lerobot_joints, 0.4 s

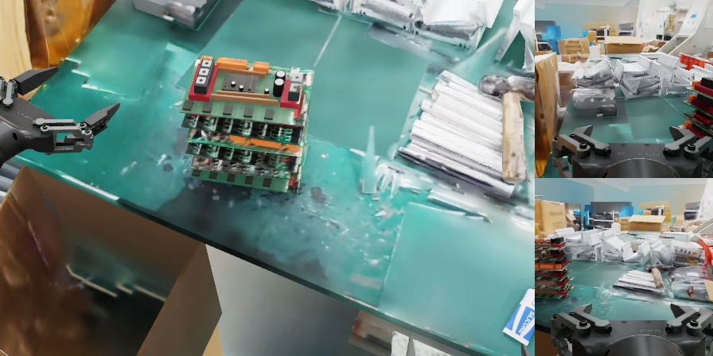R joints -94 75 58 118 18 -12 -35, 417 -313 122, 92 30 -26, 31 -95 1, 103. L joints 74 -79 -31 -114 -10 24 7, 545 199 116, 95 -17 -26, -18 -98 1, 103. Camera 165 -216 710, 49 22 -84, 41 -91 0
{"right_j1.pos": -94.3, "right_j2.pos": 75.1, "right_j3.pos": 57.8, "right_j4.pos": 118.0, "right_j5.pos": 18.0, "right_j6.pos": -12.0, "right_j7.pos": -34.6, "right_grip.pos": 100, "left_j1.pos": 73.7, "left_j2.pos": -79.1, "left_j3.pos": -31.0, "left_j4.pos": -114.3, "left_j5.pos": -10.0, "left_j6.pos": 24.0, "left_j7.pos": 6.5, "left_grip.pos": 100}

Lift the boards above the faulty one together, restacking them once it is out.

{"right_j1.pos": -94.3, "right_j2.pos": 75.1, "right_j3.pos": 57.8, "right_j4.pos": 118.0, "right_j5.pos": 18.0, "right_j6.pos": -12.0, "right_j7.pos": -34.6, "right_grip.pos": 100, "left_j1.pos": 71.6, "left_j2.pos": -70.0, "left_j3.pos": -30.8, "left_j4.pos": -109.9, "left_j5.pos": -17.6, "left_j6.pos": 19.5, "left_j7.pos": 15.1, "left_grip.pos": 100}
